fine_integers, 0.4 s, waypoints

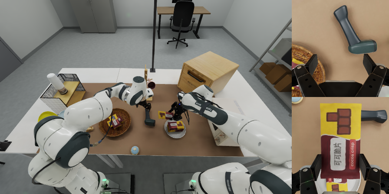R 400 -161 185, 0 51 -86, 100 1 1, 66. L 479 56 162, 7 -3 -100, -41 -91 0, 87. Camera -81 17 964, 65 1 -76, 1 -100 -1
39952,-16120,18476,-19100,-19304,-5362,6577,47928,5617,16217,30536,-6623,1241,8706

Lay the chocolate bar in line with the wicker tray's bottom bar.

40936,-11916,17178,-19512,-20167,-4075,2599,44271,7304,19120,28400,-11779,1273,8760
